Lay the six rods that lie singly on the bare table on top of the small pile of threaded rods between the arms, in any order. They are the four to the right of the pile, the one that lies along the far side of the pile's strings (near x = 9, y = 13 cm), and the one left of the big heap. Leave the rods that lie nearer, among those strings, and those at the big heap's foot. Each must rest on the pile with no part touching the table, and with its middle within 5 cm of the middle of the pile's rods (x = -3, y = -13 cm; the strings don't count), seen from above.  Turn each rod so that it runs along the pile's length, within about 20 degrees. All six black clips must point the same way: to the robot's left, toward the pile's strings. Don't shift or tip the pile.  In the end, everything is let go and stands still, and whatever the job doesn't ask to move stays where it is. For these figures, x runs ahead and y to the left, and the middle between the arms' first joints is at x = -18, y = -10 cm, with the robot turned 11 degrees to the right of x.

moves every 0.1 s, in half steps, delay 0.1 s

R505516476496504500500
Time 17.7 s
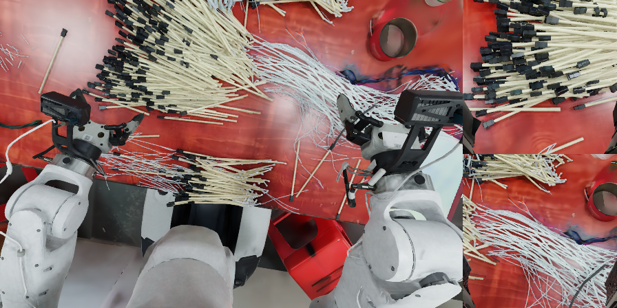C603 R565606253503553585600497498121e558601128 L440638249526560576594501467120e402586125

R509532453492508501500
R515554420486514502500
R519566404482518503500
R517572394480518504500
R517572394480518504500
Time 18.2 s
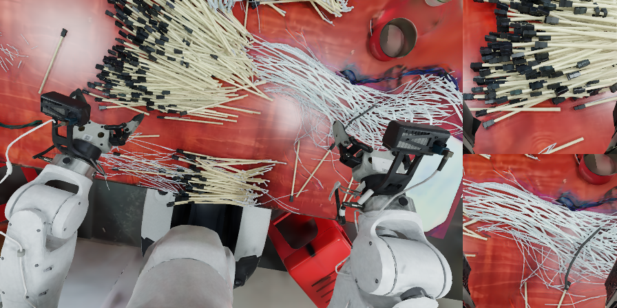C603 R568617237511561578599498488121e554599115 L440638249526560576594501467120e402586125

R519572393480518504500
R519572393481518506500
R519570393481518506500
R518568396481518506500
R515554419486514503500
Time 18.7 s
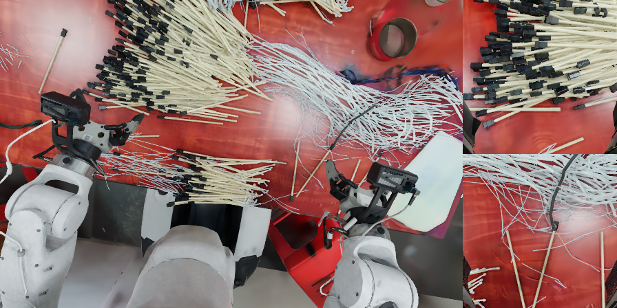C603 R573634211520573565596498473121e546590096 L440638249526560576594501467120e402586125

R509542438489510504500
R507528458493506503500
R507520469494506502500
R503514480
R503510486
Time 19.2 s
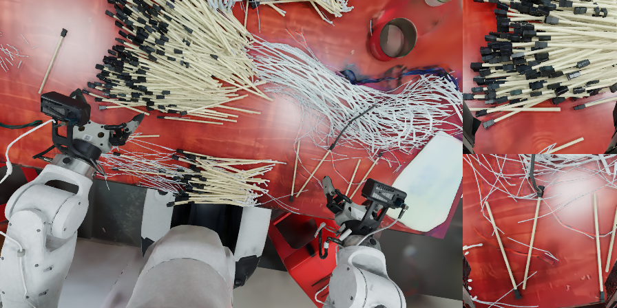C603 R575642199522578559594498466121e542585089 L440638249526560576594501467120e402586125

R501506493
R500504496
hold
hold
R484528487494508502460
R471552477491514504460
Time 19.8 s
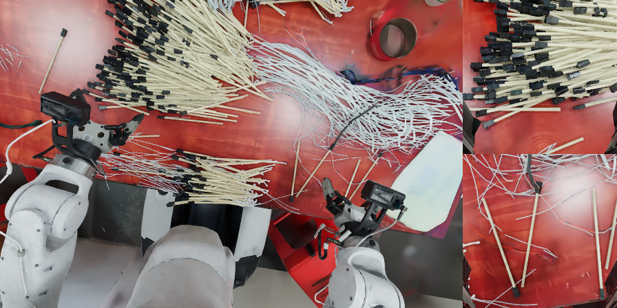C603 R575643198523579557593498464115e540584088 L440638249526560576594501467120e402586125

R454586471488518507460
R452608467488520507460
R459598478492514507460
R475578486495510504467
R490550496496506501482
